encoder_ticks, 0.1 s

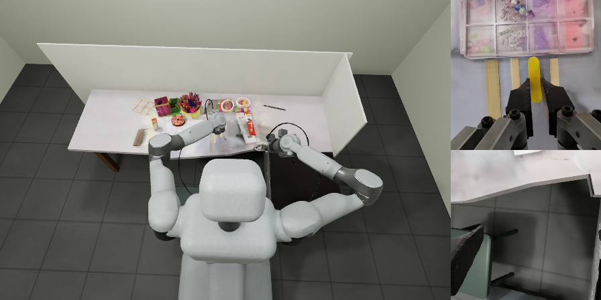R joints 11 27 -62 104 129 -33 34, 507 -181 111, 31 32 -90, 9 -95 -30, 100. L joints -11 -73 64 -59 -133 28 -55, 671 85 32, 34 3 -94, 11 -99 0, 9. Camera -164 10 1328, 48 1 -88, 4 -100 1
2173,2353,1338,3228,3519,1671,2438,100,1927,1215,2776,1380,540,2362,1426,9

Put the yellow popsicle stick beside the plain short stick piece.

2173,2353,1338,3228,3519,1671,2438,100,1928,1214,2779,1378,544,2363,1432,0
